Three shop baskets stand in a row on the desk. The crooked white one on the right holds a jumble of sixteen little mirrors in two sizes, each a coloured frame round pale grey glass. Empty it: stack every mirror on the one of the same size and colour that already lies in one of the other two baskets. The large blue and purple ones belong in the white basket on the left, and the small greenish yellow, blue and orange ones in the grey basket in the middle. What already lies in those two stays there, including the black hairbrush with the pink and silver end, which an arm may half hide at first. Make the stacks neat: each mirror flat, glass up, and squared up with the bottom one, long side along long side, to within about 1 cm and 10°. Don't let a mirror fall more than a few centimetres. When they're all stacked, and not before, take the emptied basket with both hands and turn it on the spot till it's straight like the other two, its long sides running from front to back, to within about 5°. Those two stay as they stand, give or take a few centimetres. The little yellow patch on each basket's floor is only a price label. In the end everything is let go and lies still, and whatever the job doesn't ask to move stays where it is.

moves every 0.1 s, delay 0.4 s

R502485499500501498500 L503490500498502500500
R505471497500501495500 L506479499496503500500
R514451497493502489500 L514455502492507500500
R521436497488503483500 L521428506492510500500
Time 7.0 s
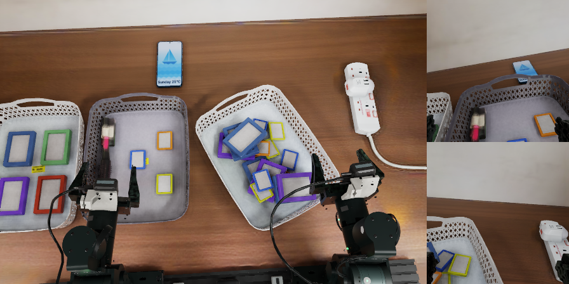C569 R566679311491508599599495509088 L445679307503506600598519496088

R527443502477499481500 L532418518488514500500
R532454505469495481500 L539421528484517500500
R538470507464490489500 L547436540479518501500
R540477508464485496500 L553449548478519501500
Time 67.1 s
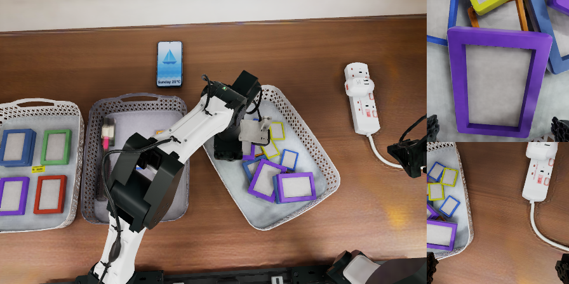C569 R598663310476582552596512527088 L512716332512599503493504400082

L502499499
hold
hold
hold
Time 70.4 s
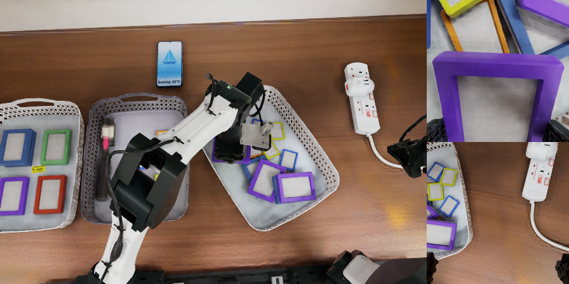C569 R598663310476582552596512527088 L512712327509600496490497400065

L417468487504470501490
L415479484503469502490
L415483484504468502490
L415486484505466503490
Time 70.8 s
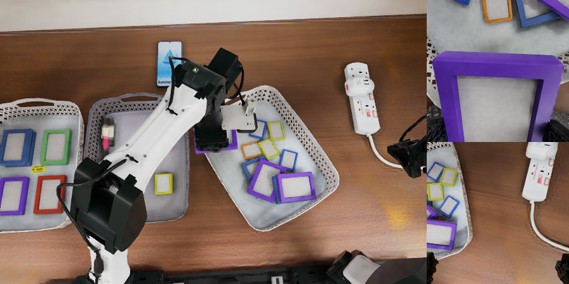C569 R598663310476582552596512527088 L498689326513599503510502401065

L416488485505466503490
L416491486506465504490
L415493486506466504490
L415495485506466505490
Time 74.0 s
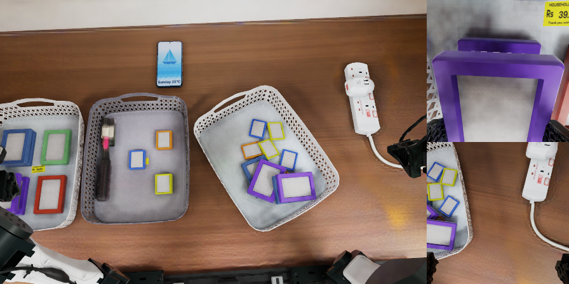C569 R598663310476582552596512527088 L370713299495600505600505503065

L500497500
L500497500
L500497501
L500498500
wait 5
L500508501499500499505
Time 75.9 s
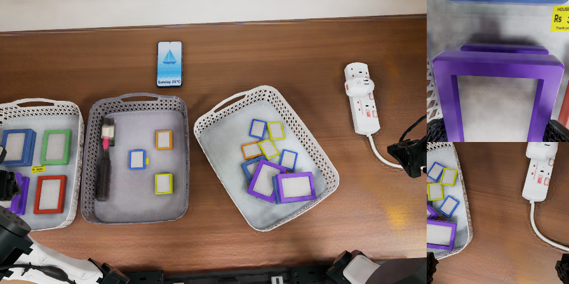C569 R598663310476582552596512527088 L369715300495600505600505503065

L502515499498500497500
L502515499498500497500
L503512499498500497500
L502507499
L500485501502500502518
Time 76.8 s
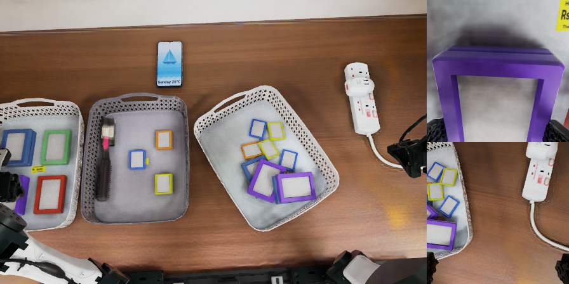C569 R598663310476582552596512527088 L370720299498600503600502503069

L563466521501510498500
L577475522501513497500
L585482519501514496500
L590489516502516495494
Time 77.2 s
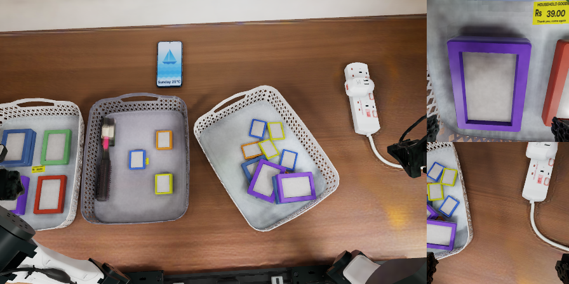C569 R598663310476582552596512527088 L373709300496600504600504501083

L591492515502517493494
L592493514502518492493
L591494514502518492500
L592498512501519491500
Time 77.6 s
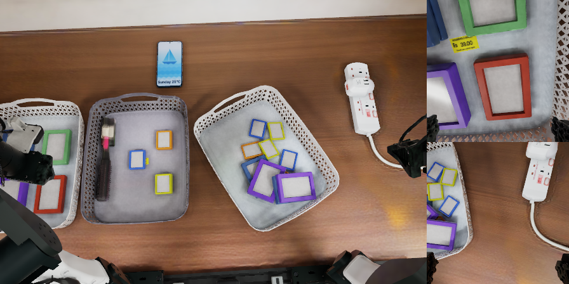C569 R598663310476582552596512527088 L396701309498600505598503482081

L592501510500520491500
L591502509499521491500
L589503511499521492500
L588501516501522492500
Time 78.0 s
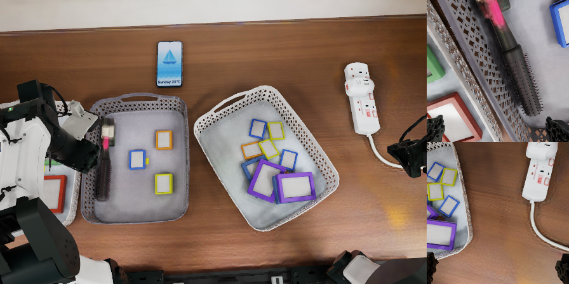C569 R598663310476582552596512527088 L425699317503600506591500458074

L588498519503522492500
L588496519504522492500
L588497518504522492500
L587499517504521492500
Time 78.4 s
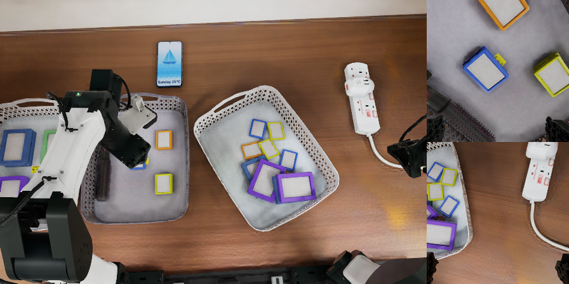C569 R598663310476582552596512527088 L454700322510599504575495434074

L587499517503521493500
L587500516503520493500
L587501515503521494500
L584505512503519495500
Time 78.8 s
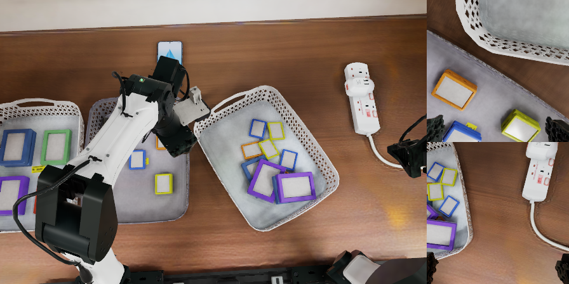C569 R598663310476582552596512527088 L482699330516598506554496416074

L582508512503518495500
L573514509502515495500
L565519507502513495500
L545527502500510497500
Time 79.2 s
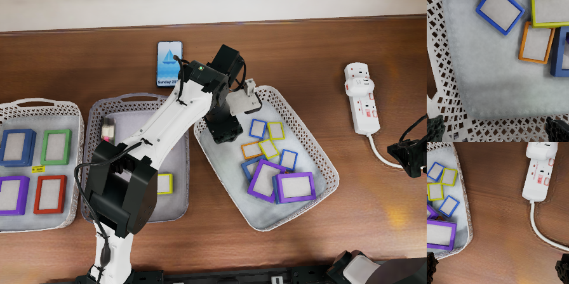C569 R598663310476582552596512527088 L511700338523597508534500406074

L531532498499507498500
L518529496498505499500
L513524496497503500500
L510513495497503499500
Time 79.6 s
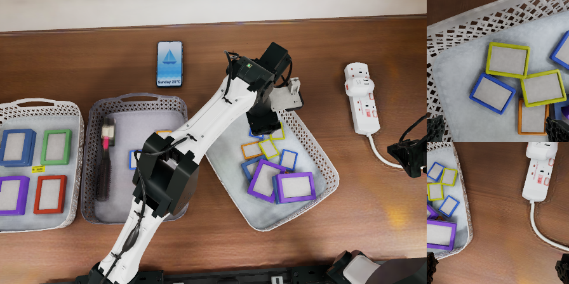C569 R598663310476582552596512527088 L535705344528596510519504402074

L508506494498502499500
L507501492498502499500
L507500492498502498500
L507500492498502498500
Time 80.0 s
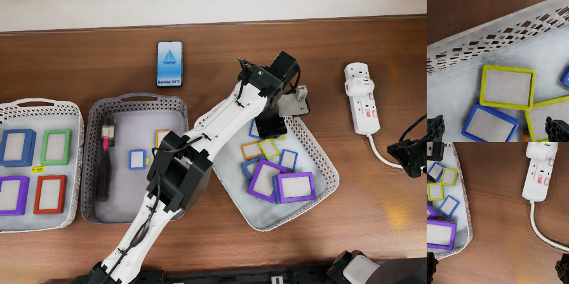C569 R598663310476582552596512527088 L539714345528596508516504401074

L507500492498502499500
L506500493
L504500495
L502501498
L500502499
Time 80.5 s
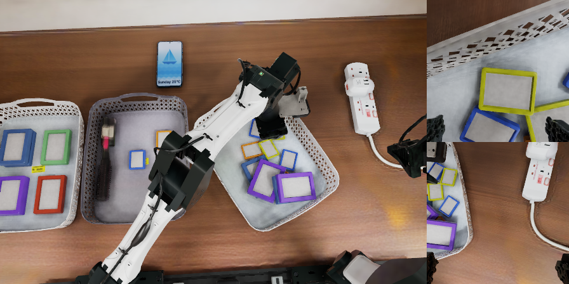C569 R598663310476582552596512527088 L540715345528596508515503401074

hold
L499502500
L499502500
hold
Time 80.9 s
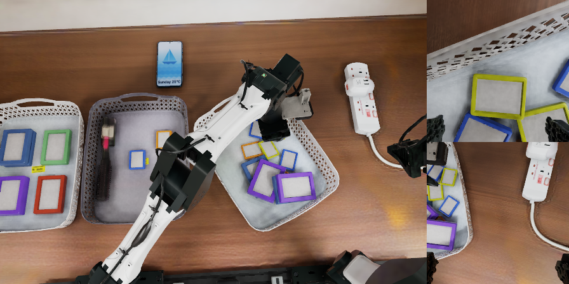C569 R598663310476582552596512527088 L541715344529596506514502401074

hold
hold
hold
L500508500
L502516500499501501500
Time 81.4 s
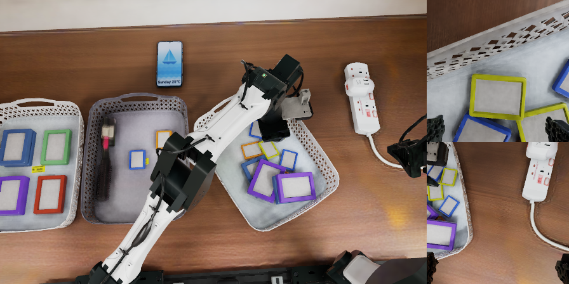C569 R598663310476582552596512527088 L541715343529596506514502401074

L502522499
L502526498497501502500
L502518498
L503511499
L504503500
L503503499
L502503498
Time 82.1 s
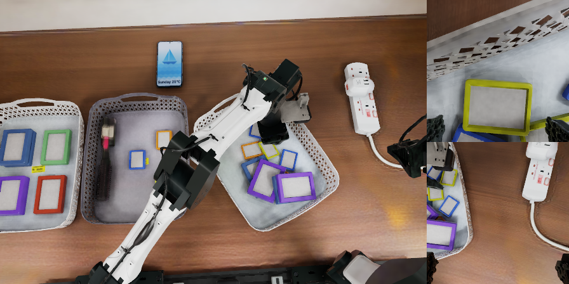C569 R598663310476582552596512527088 L541722343527596504514500401074

L502503498
L502503498
L502503498
L501503497
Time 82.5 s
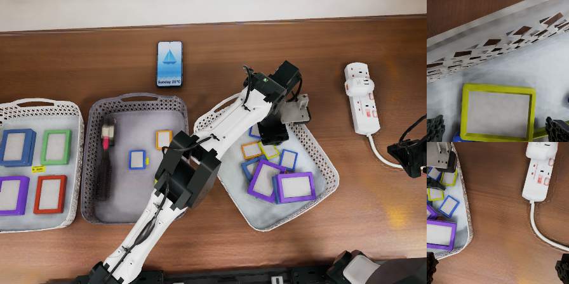C569 R598663310476582552596512527088 L542723344527596504514500401074

L500503498
L499503498
L498503499
L498503499
L498502499
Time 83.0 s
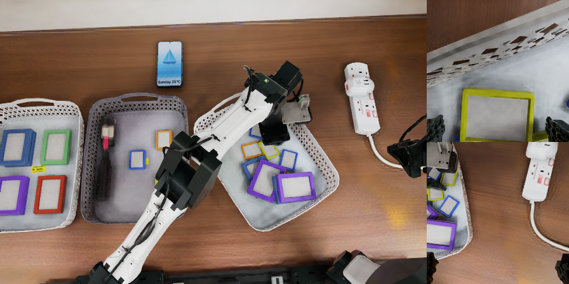C569 R598663310476582552596512527088 L543723344528596504513501401074

L498502499
hold
hold
hold
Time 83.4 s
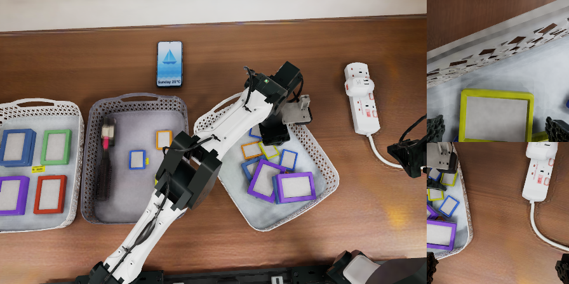C569 R598663310476582552596512527088 L543723343528596504513500401074

L500499501500500500476
L500499501500500500476
L500499501500500500489
L500499501501500500493
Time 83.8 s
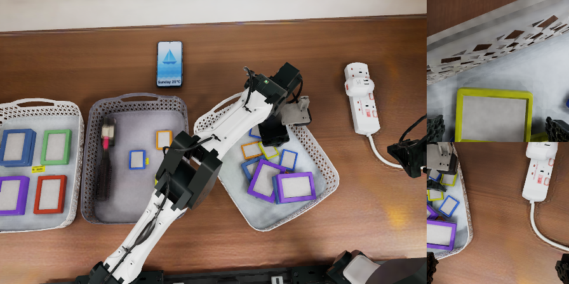C569 R598663310476582552596512527088 L542724343527596503513500401074

L500499501501500500493
L500499501500500500493
L499478502503500498460
L499456503505500496490
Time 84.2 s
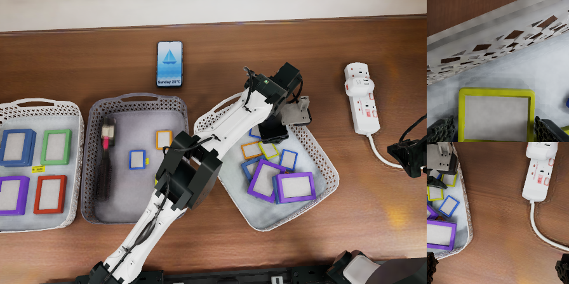C569 R598663310476582552596512527088 L542724343527596503513500401057

L489443498506500496490
L480430495507500494490
L465422488510500493490
L452423484511501492490
L436436478510501493490
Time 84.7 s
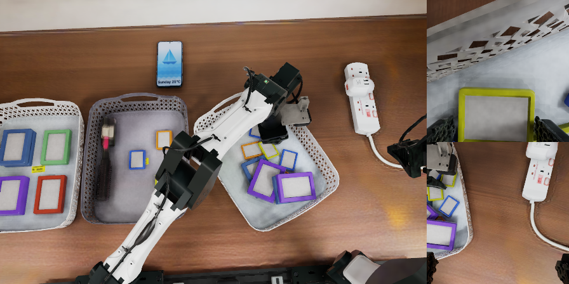C569 R598663310476582552596512527088 L541723342527596502512499401057

L431448475509501493490
L428459471508502493490
L428465469508503493490
L428468468509504493490
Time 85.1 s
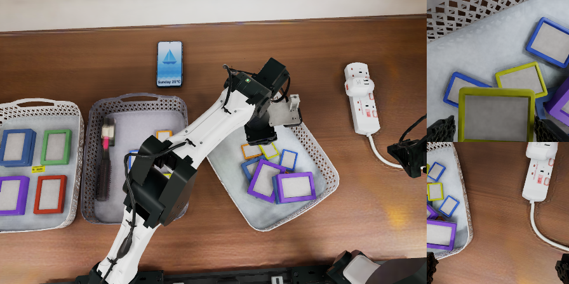C569 R598663310476582552596512527088 L530705336531595508511505401057

L429470468510505493490
L430476467511506493490
L430483466511506494490
L435497466510507495490
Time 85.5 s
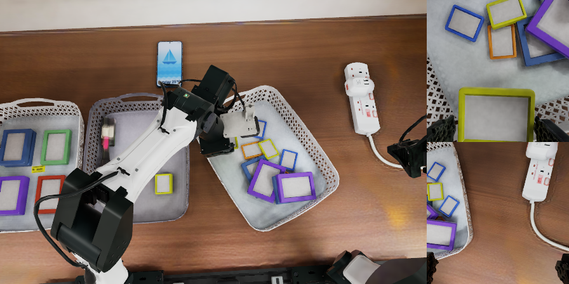C569 R598663310476582552596512527088 L505695325535593513512509401057

L440508468510508496490
L458522476509508496490
L473530482508508497490
L492538490503508497490
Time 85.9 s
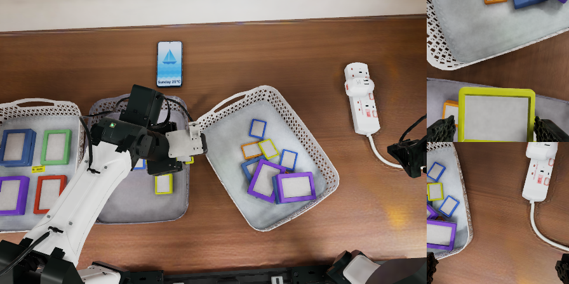C569 R598663310476582552596512527088 L479690315540589520513516402057

L501542493498506498490
L505534496495504498490
L505526494493501499490
L504511498497500499490
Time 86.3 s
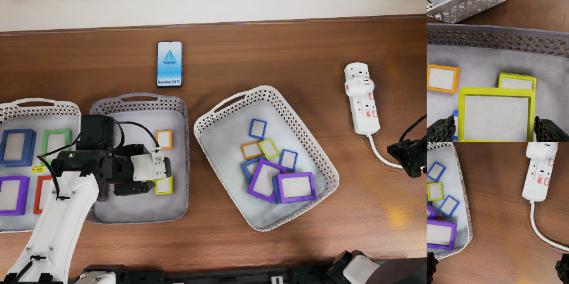C569 R598663310476582552596512527088 L464700308543587524510522403057

L503503498
L502500497
L502500498
L502500497
